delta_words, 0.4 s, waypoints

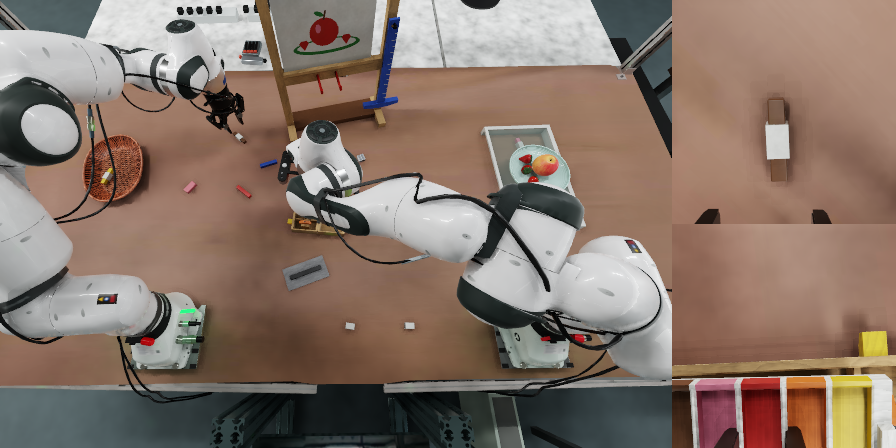R -105 854 437, -20 98 8, 11 -6 99, 25. L -370 825 693, 3 100 1, 69 -2 72, 48. Camera 928, -1 93 36, 100 1 0

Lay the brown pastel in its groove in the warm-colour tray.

R left 2 down 6 away 3 tipaway 0 close 25 L left 2 down 32 away 7 tipnear 1 cw 1 tipleft 2 close 1
